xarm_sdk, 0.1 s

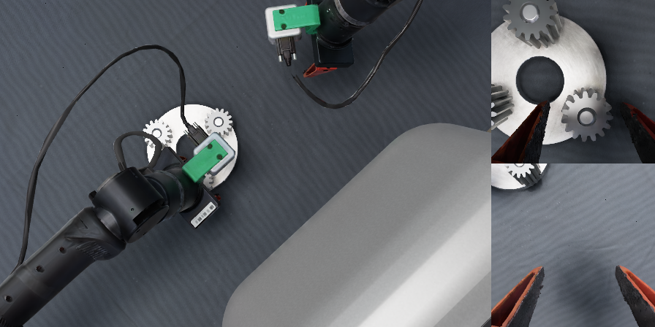R 345 -229 94, 20 27 -94, 79 -62 0, 66. L 327 14 27, -1 -35 -94, -100 3 0, 65. Camera 198 42 921, 11 -11 -99, -70 -71 0
right.set_servo_cartesian([345.5, -228.7, 93.7, -179.7, -19.7, 51.8])
right.set_gripper_position(620)
left.set_servo_cartesian([326.7, 14.4, 27.3, -179.9, -20.2, -91.9])
left.set_gripper_position(611)

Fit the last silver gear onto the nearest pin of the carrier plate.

right.set_servo_cartesian([345.4, -228.8, 93.6, -179.7, -19.8, 51.9])
left.set_servo_cartesian([327.1, 14.9, 36.0, -179.8, -20.1, -91.8])
left.set_gripper_position(619)
